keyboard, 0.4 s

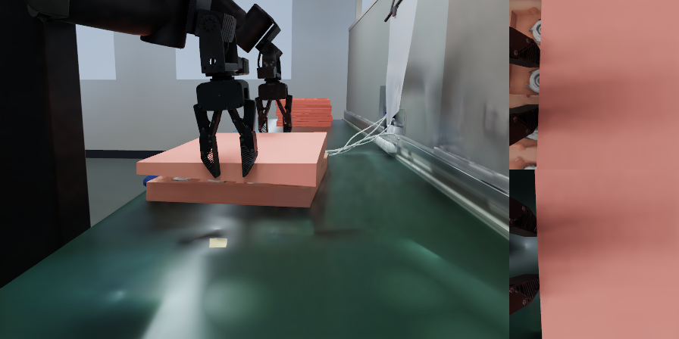R -43 147 777, 8 100 2, 98 -7 -21, 47. L 63 147 1299, 6 100 -5, -98 7 19, 47. Camera 239, 0 18 98, 100 0 0

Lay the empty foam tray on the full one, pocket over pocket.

R> d4 f1 w44 e1 x1 L> d10 f2 w43 e1 x1
